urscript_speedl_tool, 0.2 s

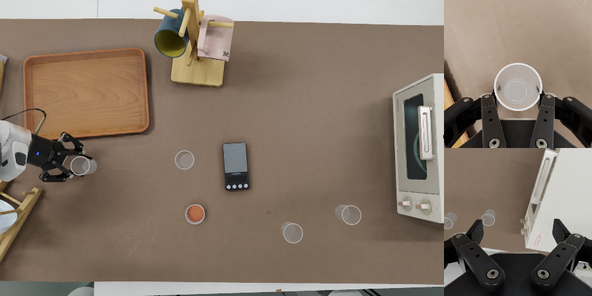R 436 492 68, 5 100 -8, 98 -3 22, 87. L -398 833 25, 50 83 -26, -41 -3 -91, 51. Camera 865, 0 100 9, 100 0 0

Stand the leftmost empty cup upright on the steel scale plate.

speedl(in_tool([0.000, 0.000, 0.000, 0.00, 0.00, 0.00]), a=5) # right
rq_move(1) # right
speedl(in_tool([0.002, -0.002, -0.001, 0.01, 0.01, 0.00]), a=5) # left
rq_move(108) # left
